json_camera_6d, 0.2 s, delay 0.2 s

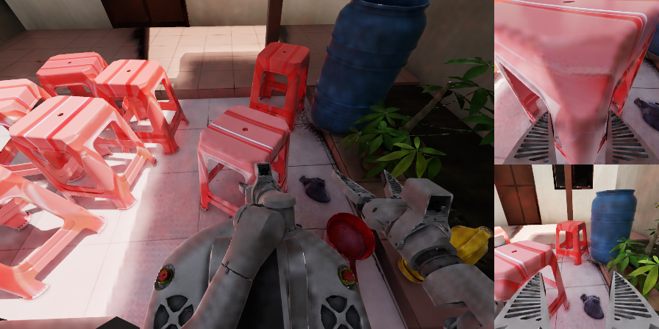R 291 25 516, 0 -51 86, 100 2 2, 119. L 29 71 752, -12 -10 99, 99 -10 11, 98. Base. Head 0 50. Camera 881, 0 -64 -77
{"right": {"position": [0.291, 0.025, 0.516], "rotation": [0.026, -0.858, -0.514, 1.000, 0.021, 0.015], "gripper": 0.119}, "left": {"position": [0.029, 0.071, 0.752], "rotation": [-0.087, -0.990, -0.107, 0.989, -0.099, 0.111], "gripper": 0.098}, "base": [0.000, 0.000, 0.000], "head": [0.000, 0.879]}

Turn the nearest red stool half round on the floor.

{"right": {"position": [0.291, 0.025, 0.516], "rotation": [0.026, -0.858, -0.513, 1.000, 0.021, 0.015], "gripper": 0.119}, "left": {"position": [0.049, 0.076, 0.759], "rotation": [-0.158, -0.982, -0.105, 0.974, -0.173, 0.148], "gripper": 0.059}, "base": [0.000, 0.000, 0.000], "head": [0.000, 0.880]}
